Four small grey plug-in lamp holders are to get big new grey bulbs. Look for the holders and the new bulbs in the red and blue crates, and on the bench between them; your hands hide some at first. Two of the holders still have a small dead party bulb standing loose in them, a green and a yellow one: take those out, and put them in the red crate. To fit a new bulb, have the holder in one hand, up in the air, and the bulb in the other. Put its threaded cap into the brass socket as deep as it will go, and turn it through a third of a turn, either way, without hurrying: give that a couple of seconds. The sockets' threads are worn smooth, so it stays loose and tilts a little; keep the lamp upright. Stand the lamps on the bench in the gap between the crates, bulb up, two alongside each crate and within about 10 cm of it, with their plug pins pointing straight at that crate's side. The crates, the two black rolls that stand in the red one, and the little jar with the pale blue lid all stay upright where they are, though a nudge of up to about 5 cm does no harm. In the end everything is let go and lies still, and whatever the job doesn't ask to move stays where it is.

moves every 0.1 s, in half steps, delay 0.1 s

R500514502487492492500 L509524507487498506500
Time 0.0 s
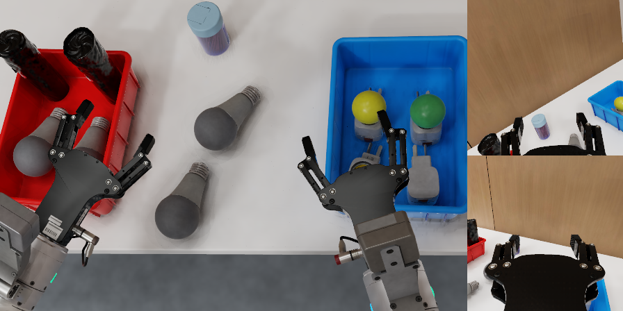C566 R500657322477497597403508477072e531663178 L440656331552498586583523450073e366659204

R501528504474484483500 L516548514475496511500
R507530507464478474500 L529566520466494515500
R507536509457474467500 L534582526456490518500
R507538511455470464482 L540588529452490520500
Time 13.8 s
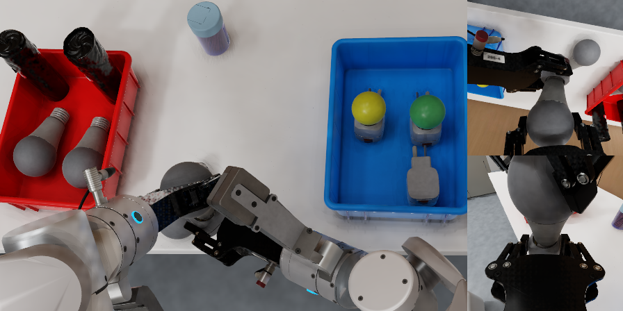C566 R456681310421538548448501415045e557625221 L458665312512586550402519490061e375592258

hold
L498502498498500500514
L498502498498500500513
L498500500500500500511
R502504500 L500496502
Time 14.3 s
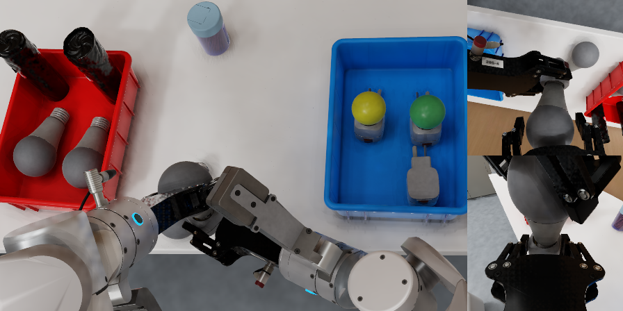C566 R455681310421538548448501414045e557625221 L458666311512586549402519490071e375592258

R502504500 L502496502
R502504500
hold
L499486508
L496476515
L491464521
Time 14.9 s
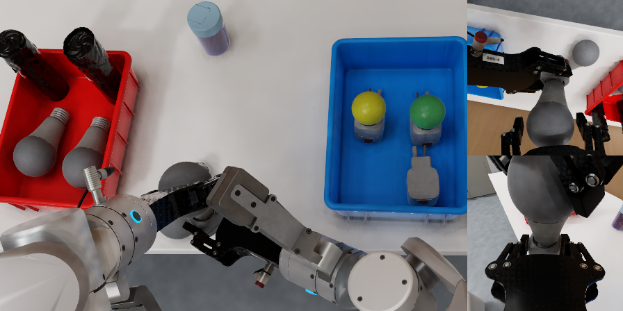C566 R456681310421538548448500415045e557625221 L458664312512586549402519490072e375591258

L487458526e498456496
R507506511500508500490 L477464523501490492500e481458490
R511510523500514500490 L463470523502482486500
R514516532498520500490 L465486509498468466500
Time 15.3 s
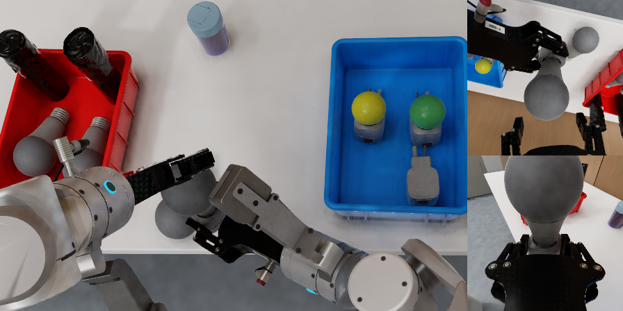C566 R457682312423538551445501417045e556625221 L455657316513586550404523486072e371586256

R516518542500524500490 L476490503496454452500
R521524556500532502490 L475496497488446441500e430542471
R527528565498538502490 L477496495485442431500
R530536575498546500490 L471496498477442430500
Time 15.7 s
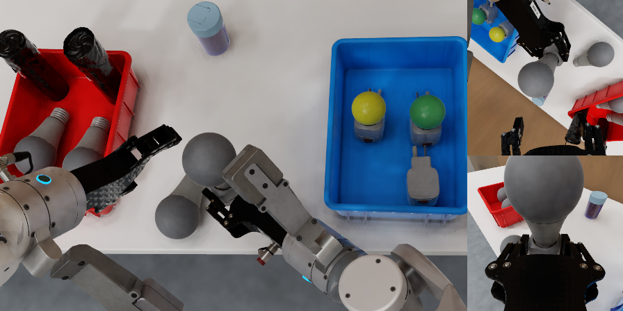C566 R462686322436538567428501431045e553629222 L450654317528580553430554454072e359592251

R533538582500550500490 L473500493471446429500
R528538577500546502490 L472498500465448430488
R528534573500544502490e434546517 L471500498459452431488
R524528561498538502490e433540515 L472498500451454434492
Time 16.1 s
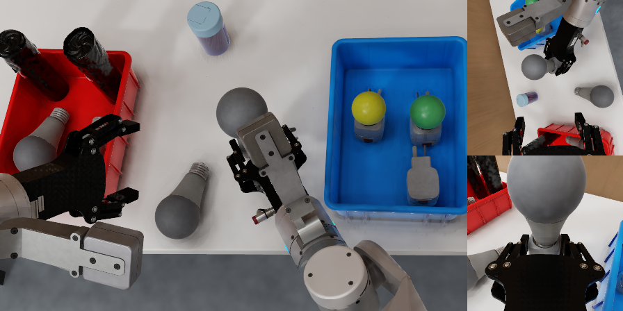C566 R471693339463538585408501460045e543636226 L446651316548572550486562423065e346605242

R517526552498532502490 L470502500445456437500
R513528541500524502490 L472498504442458439500
R506528529500516502490 L472500502438460444500
R506534515498510500490 L472500504433464448500
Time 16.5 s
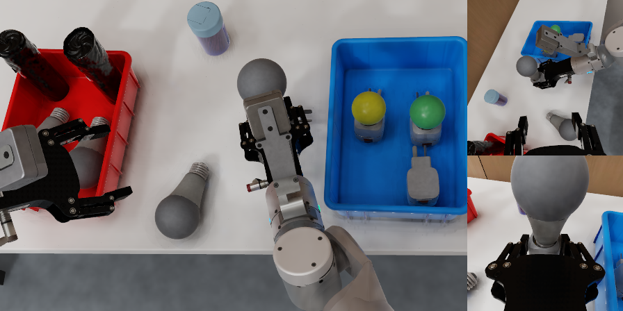C566 R475698349482538591402500480045e532642229 L442650316567563539534521408061e342616234

R501536510 L472500502427468451500
R498532502 L478498505434474460500e518536498
R496526499 L482498504444480469500e519528504
R494520499 L490498501457486477500
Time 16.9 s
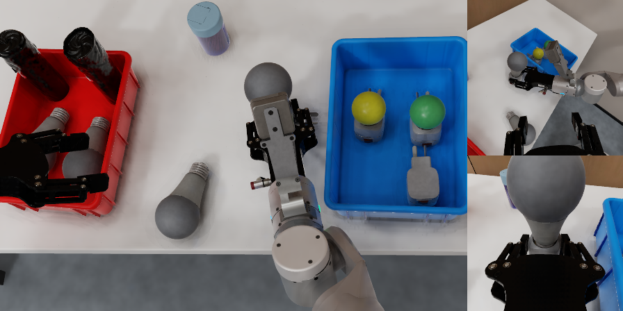C566 R476705351485538591401500484045e526644230 L437649316579555525550463422061e343623232

R494516499 L490500503468488486500
R494508499500500500517 L496500501472492487500
R494502499500500500517 L496500501476494489500e499486508
R494502499500500500515 L496500501481496492500e493476507
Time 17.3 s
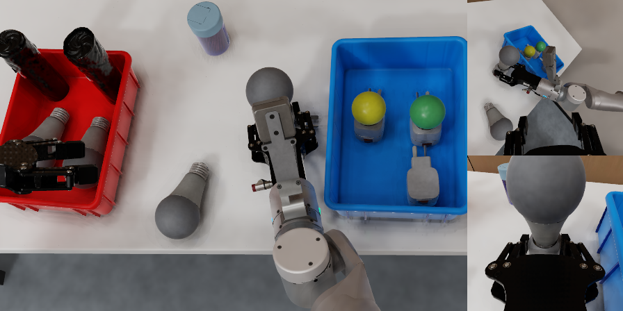C566 R476707351485538591401500484051e524645230 L436648315584551518550440438061e345625233

R496502499 L490502503488496498500
R496502499 L494500503494498499500
hold
R500490482
